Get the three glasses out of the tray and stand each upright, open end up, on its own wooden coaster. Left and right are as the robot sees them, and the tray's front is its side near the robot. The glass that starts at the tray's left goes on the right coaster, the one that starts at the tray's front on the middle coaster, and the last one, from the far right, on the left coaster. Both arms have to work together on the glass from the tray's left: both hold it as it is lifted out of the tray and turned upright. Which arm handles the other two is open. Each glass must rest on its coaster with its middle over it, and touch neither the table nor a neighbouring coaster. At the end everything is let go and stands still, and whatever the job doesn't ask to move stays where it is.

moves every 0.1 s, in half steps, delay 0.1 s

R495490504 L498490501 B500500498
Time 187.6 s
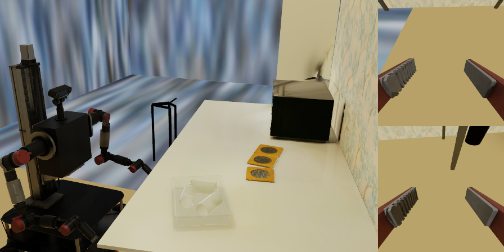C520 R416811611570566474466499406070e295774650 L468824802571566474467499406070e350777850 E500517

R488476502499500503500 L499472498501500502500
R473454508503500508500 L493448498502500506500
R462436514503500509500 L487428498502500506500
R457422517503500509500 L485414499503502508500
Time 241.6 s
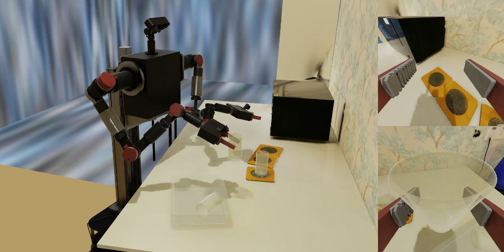C520 R554659629585539464461500408062e437670632 L593660735587531539540502408070e515669766 E500548

B497519519
B497519519
B497519519
B497518519
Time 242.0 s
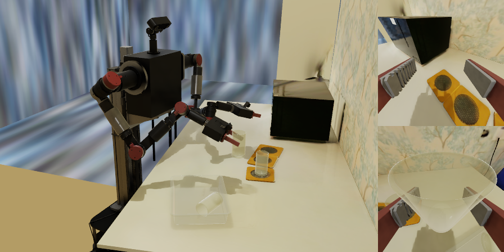C520 R559659638586539467465500407062e442670637 L594660745585531542544502410070e515669773 E500548

B497518519
B497518520
B497518520
B497519520
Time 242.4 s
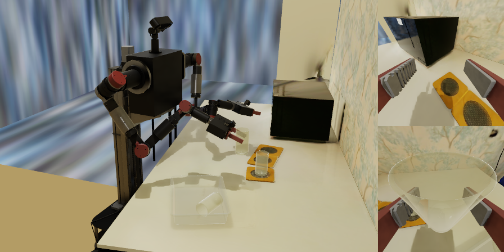C520 R564659646587539470468500405062e447670641 L595660755584531545547502412070e515669780 E500548

B497519520
B497519519
B496518519
B496518519
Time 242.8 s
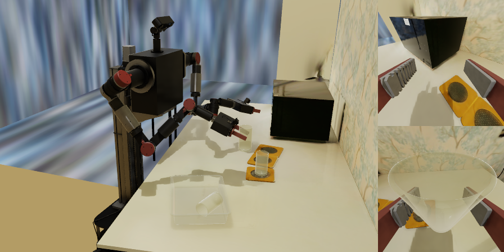C520 R569659656588539474471500404062e453670646 L596660765582531548550502413070e515669788 E500548

B496518520
B496518520
B496518520
B496518519
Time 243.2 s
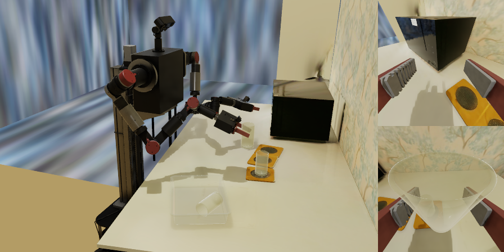C520 R573659665589539477475500403062e457670651 L597660775580531551553502415070e514669795 E500548

B496518519
B496519519
B496519519
B496519519
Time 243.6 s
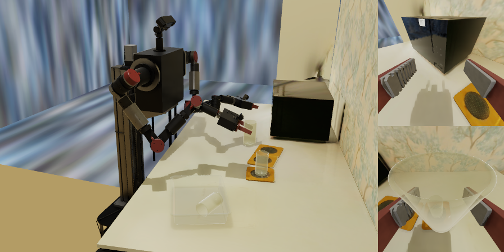C520 R577659674590539480479500402062e462670656 L596660785578531554556502417070e513669802 E500548

B496518520
B496518520
B496518520
B496518519
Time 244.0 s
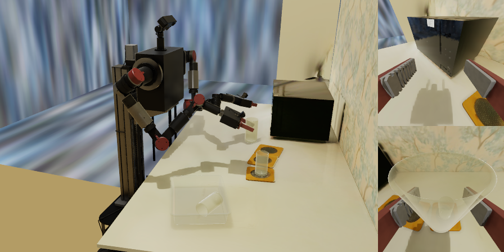C520 R581659684591539484482500402062e466670662 L596660796576531557559502419070e512669809 E500548

B496519519
B496519519
B496519520
B496518520
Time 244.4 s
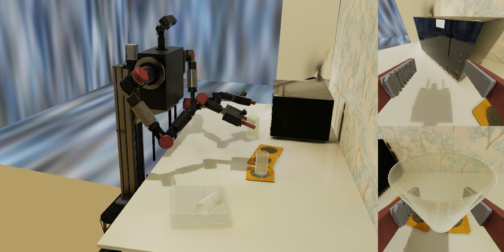C520 R584659693591539487486500401062e470670667 L595660806574531559562502422070e511669816 E500548

B496518520
B496518519
B496518519
B496519519
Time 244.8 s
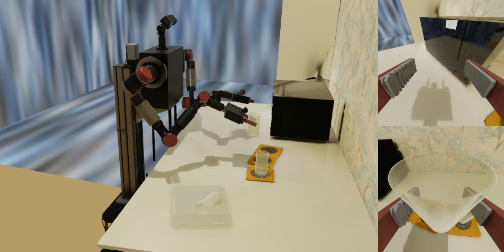C520 R587659703592539490489500401062e474670673 L594660816572531562565502424070e509669823 E500548

B496519520
B497519520
B497518520
B497518520
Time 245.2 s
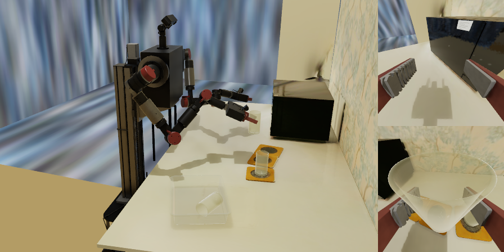C520 R589659713592539494493500400062e477670679 L592660826570531565568502426070e508669830 E500548

B497513514
B498509508
hold
hold
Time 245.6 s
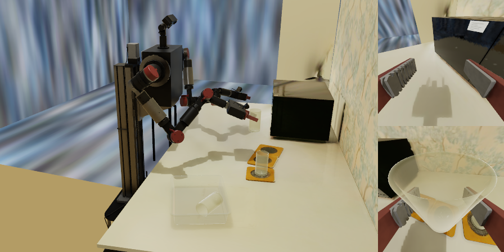C520 R591659721592539496496500400062e480670683 L591660833568531566570502428070e506669835 E500548

hold
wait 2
R510512498500502500490
R517526495500504500490
R537558489500510502490
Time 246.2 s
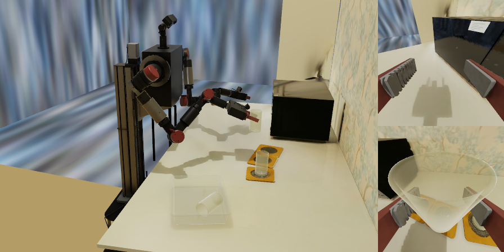C520 R593661720592539494494500400062e480670684 L590660834568531567570502428070e506669836 E500548

R552582484500516500490
R554594484498516500490
R552602484498516500490
R531592490500510500490
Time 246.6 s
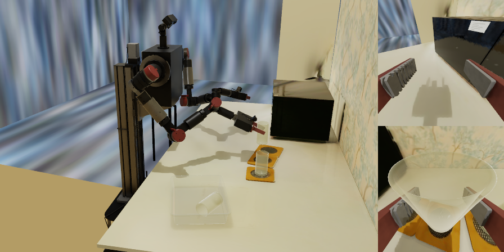C520 R604681716590539483481500402062e480670687 L590660834568531567570502428070e506669836 E500548

R512574500
R504554499
R502534498
R500514500
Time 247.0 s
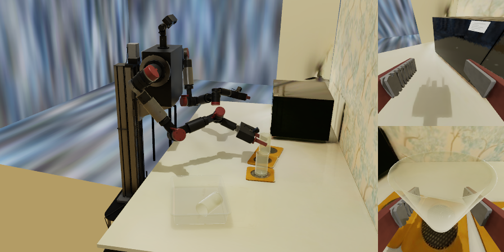C520 R606693715590539482480500402062e480670688 L590660834568531567570502428070e506669836 E500548

hold
hold
hold
R500508502
R499516504
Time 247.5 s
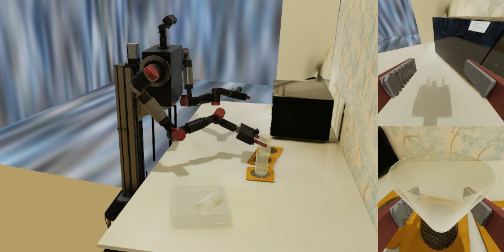C520 R606694715590539482480500402062e480670688 L590660834568531567570502428070e506669836 E500548

R499524506
R499526506
R499522504
R500518502
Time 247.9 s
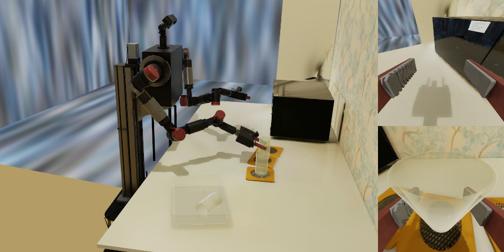C520 R606699716590539482480500402062e480670689 L590660834568531567570502428070e506669836 E500548

R500512500
R500508500
hold
hold
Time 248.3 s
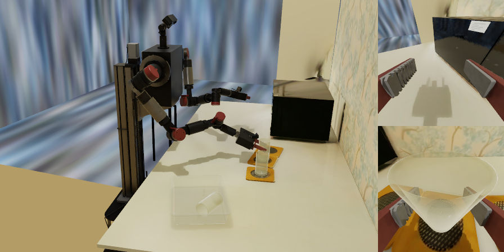C520 R606701716590539482480500402062e479670689 L590660834568531567570502428070e506669836 E500548

hold
hold
R500500500500500500514
R500500500500500500509
R500500500500500500505
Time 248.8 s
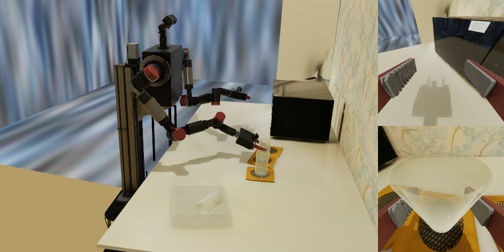C520 R606701717590539482480500402070e479670689 L590660834568531567570502428070e506669836 E500548

hold
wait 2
R499500496
R499500494
R493494497
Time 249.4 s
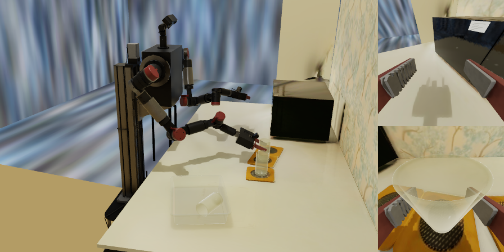C520 R606700717590539482481501402070e479670689 L590660834568531567570502428070e506669836 E500548

R490490500
R480480504
R471470506
R455456511
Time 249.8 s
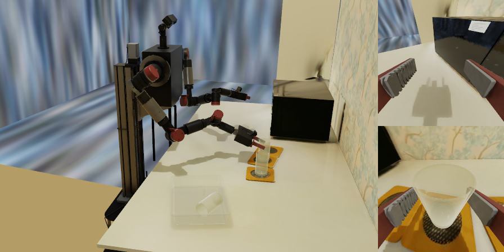C520 R602695718591538483481500402070e476672689 L590660834568531567570502428070e506669836 E500548

R441444511
R425434502502504502500
R413428494507506503500
R411442462518514507500
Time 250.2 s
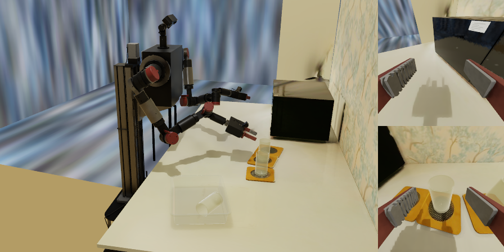C520 R589683719590539482480501402070e469674689 L590660834568531567570502428070e506669836 E500548

R414460431528522509500
R426484408533528512500
R436502396535530514500e458506504
R443510393537532513500e466504502
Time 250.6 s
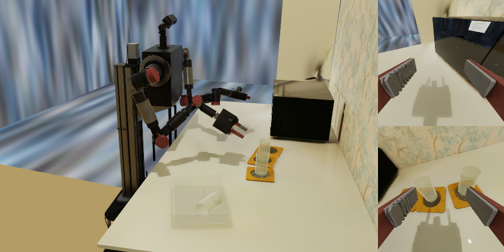C520 R572676703583550476463519409070e460676689 L590660834568531567570502428070e506669836 E500548

R445508392537532511500
R446510388537532511500
R444510388537532513500
R444510388537530513500
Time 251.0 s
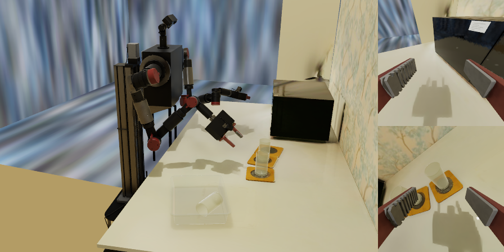C520 R560678679571565473440537429070e456677688 L590660834568531567570502428070e506669836 E500548

R447508390537530513500
R446508388537532511500
R447508392537532511500e540490472
R447508390537532513500e549486460
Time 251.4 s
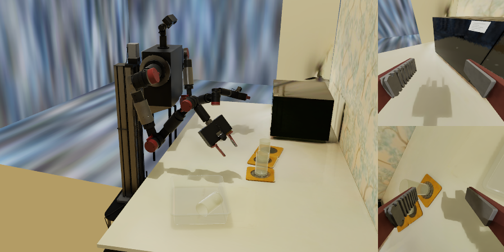C520 R548681655558578478422546458070e461675682 L590660834568531567570502428070e506669836 E500548

R449506390537532511500
R447504390537532511500
R447506390539532511500
R449506392537530511500
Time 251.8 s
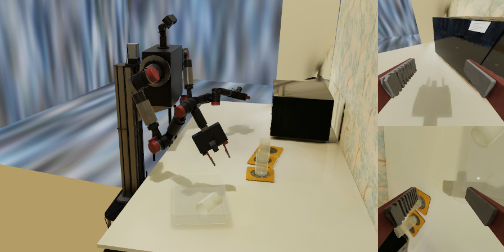C520 R535683629545589491411544496070e472670667 L590660834568531567570502428070e506669836 E500548

R446504388537532511500
R446504388537532511500
R449504390537532511500
R452504397533530512500
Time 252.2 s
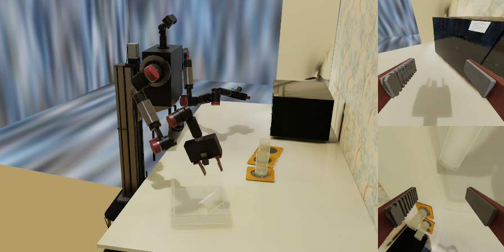C520 R525685608537593505409534524070e476663650 L590660834568531567570502428070e506669836 E500548

R454504405530528511500
R459506414528524509500
R463508422526522507500
R472518436522520508500
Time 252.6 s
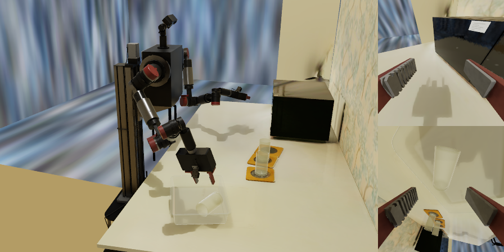C520 R516687589532593520414519548070e476653633 L590660834568531567570502428070e506669836 E500548

R479528445520518506500
R497544474513510504500
R510558500504506501500
R512548512
